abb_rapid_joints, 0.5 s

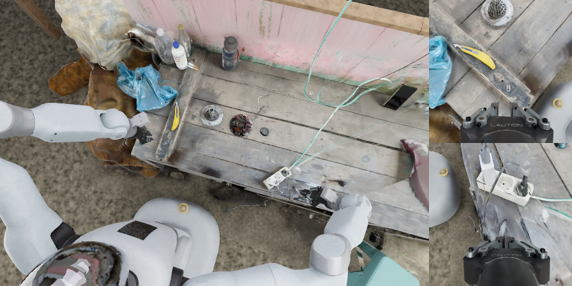R joints 19 29 -111 41 58 34 -56, 404 -556 19, 11 41 -91, 97 -25 0, 9. L joints -65 -56 129 -111 -111 25 -3, 422 186 143, 14 -15 -98, -74 -67 0, 21. Camera 240 -172 1246, 21 7 -97, 30 -95 0
T_ROB_R: MoveAbsJ [19.3,29.1,-111.3,41.4,58.2,34.0,-56.2], vmax, fine, tool0;
T_ROB_R: g_MoveTo 8.9;
T_ROB_L: MoveAbsJ [-64.9,-56.4,128.8,-110.8,-111.0,25.2,-3.2], vmax, fine, tool0;
T_ROB_L: g_MoveTo 20.9;

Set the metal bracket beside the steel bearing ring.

T_ROB_R: MoveAbsJ [25.4,26.1,-112.2,46.0,55.1,31.5,-57.5], vmax, fine, tool0;
T_ROB_R: g_MoveTo 0.0;
T_ROB_L: MoveAbsJ [-65.9,-58.6,131.0,-110.8,-112.3,23.0,-2.3], vmax, fine, tool0;
T_ROB_L: g_MoveTo 21.5;
